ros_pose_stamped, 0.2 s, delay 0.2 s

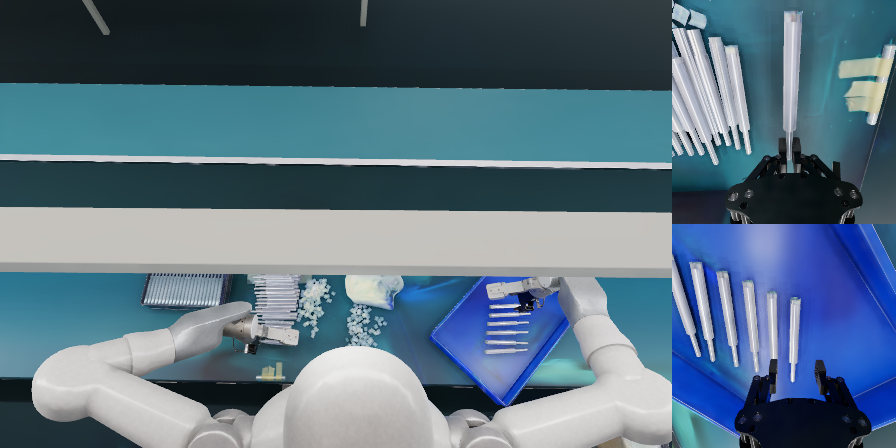R 365 -540 78, 0 0 -100, 100 5 0, 40. L 245 268 46, 1 0 -100, -100 7 -1, 6. Camera 67 26 1244, 43 0 -90, 1 -100 0
right_pose: {position: {x: 0.3655, y: -0.5399, z: 0.0780}, orientation: {x: -0.688, y: -0.726, z: -0.001, w: 0.001}}
right_gripper: {position: 0.0403}
left_pose: {position: {x: 0.2449, y: 0.2680, z: 0.0465}, orientation: {x: -0.681, y: 0.732, z: -0.001, w: 0.003}}
left_gripper: {position: 0.0056}

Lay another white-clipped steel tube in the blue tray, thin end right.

right_pose: {position: {x: 0.4011, y: -0.4687, z: 0.0818}, orientation: {x: -0.583, y: -0.811, z: -0.038, w: -0.029}}
right_gripper: {position: 0.0407}
left_pose: {position: {x: 0.2448, y: 0.2681, z: 0.0463}, orientation: {x: -0.682, y: 0.732, z: -0.001, w: 0.003}}
left_gripper: {position: 0.0000}
